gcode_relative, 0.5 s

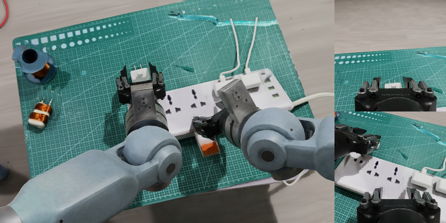R 430 -77 54, 45 18 -87, 36 -93 0, 53. L 559 42 43, 79 -3 -62, -5 -100 -2, 49. Camera 137 65 1088, 29 -6 -96, -20 -98 0

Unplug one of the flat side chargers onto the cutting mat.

T1 G91 G1 X-35.6 Y-2.2 Z3.7 A-3.6 B8.3 C-8.3 S53.9
T2 G91 G1 X-24.3 Y-20.1 Z21.3 A1.5 B2.4 C-17.7 S50.1
